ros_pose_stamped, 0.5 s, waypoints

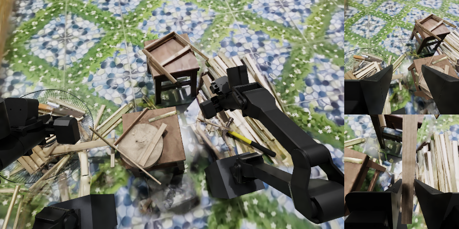R 278 -300 372, 48 7 -87, 22 -97 4, 17. L 256 207 557, 67 -22 -70, -30 -95 2, 50. Camera 0 -46 1007, 38 -10 -92, -25 -97 0
right_pose: {position: {x: 0.2777, y: -0.3000, z: 0.3719}, orientation: {x: -0.961, y: -0.112, z: -0.252, w: 0.009}}
right_gripper: {position: 0.0172}
left_pose: {position: {x: 0.2562, y: 0.2068, z: 0.5569}, orientation: {x: 0.913, y: -0.137, z: 0.379, w: 0.065}}
left_gripper: {position: 0.0498}

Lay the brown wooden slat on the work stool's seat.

right_pose: {position: {x: 0.2972, y: -0.2940, z: 0.4673}, orientation: {x: -0.950, y: -0.023, z: -0.312, w: 0.008}}
right_gripper: {position: 0.0000}
left_pose: {position: {x: 0.2114, y: 0.1463, z: 0.5571}, orientation: {x: 0.846, y: -0.256, z: 0.442, w: 0.155}}
left_gripper: {position: 0.0503}
